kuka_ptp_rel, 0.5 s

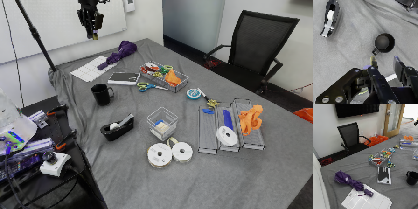R joints 4 -13 -1 -124 -3 100 -16, 430 9 383, -21 -6 -98, -32 95 1, 32. Camera 266 -730 624, 39 63 -68, 82 -57 -5

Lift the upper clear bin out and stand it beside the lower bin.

PTP_REL {A1 0.00, A2 7.17, A3 0.00, A4 1.97, A5 -8.87, A6 1.98, A7 -8.29}
GRIP(31.9)
